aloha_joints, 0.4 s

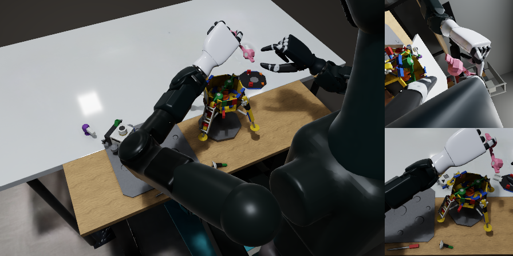R joints -34 -58 46 -14 -29 -2 -34, 443 -145 304, 38 92 -4, 39 -12 91, 34, tips -29 53 215, -22 103 208, -28 67 143, -46 80 131, -69 89 130. L joints -62 25 -54 11 79 2 30, 524 -94 340, 54 -81 -23, -24 -41 88, 27, tips 7 69 218, 1 117 214, 16 73 153, 34 84 140, 58 94 142. Camera -140 383 901, 56 -28 -78, -45 -89 0
[-1.085, 0.436, -0.942, 0.189, 1.377, 0.042, 0.521, 0.28, 0.007, 0.069, 0.218, 0.001, 0.117, 0.214, 0.016, 0.073, 0.153, 0.034, 0.084, 0.140, 0.058, 0.094, 0.142, -0.599, -1.011, 0.795, -0.236, -0.505, -0.027, -0.590, 0.36, -0.029, 0.053, 0.215, -0.022, 0.103, 0.208, -0.028, 0.067, 0.143, -0.046, 0.080, 0.131, -0.069, 0.089, 0.130]

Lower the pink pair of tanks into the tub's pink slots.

[-1.130, 0.519, -0.932, -0.047, 1.221, -0.019, 0.067, 0.00, 0.007, 0.069, 0.218, 0.001, 0.117, 0.214, 0.016, 0.073, 0.153, 0.034, 0.084, 0.140, 0.058, 0.094, 0.142, -0.728, -1.110, 0.857, -0.071, -0.622, -0.205, -0.513, 0.31, -0.029, 0.053, 0.215, -0.022, 0.103, 0.208, -0.028, 0.067, 0.143, -0.046, 0.080, 0.131, -0.069, 0.089, 0.130]
